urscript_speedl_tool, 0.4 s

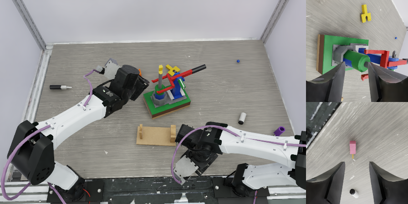R 175 893 293, -5 100 0, -70 -3 71, 39. L -49 772 534, 18 57 80, 64 -68 35, 36. Camera 959, -1 86 51, 100 1 0

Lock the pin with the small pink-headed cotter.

speedl(in_tool([0.006, -0.011, 0.017, 0.04, -0.02, 0.00]), a=5) # right
rq_move(142) # right
speedl(in_tool([0.000, 0.000, 0.000, 0.00, 0.00, 0.00]), a=5) # left
rq_move(150) # left
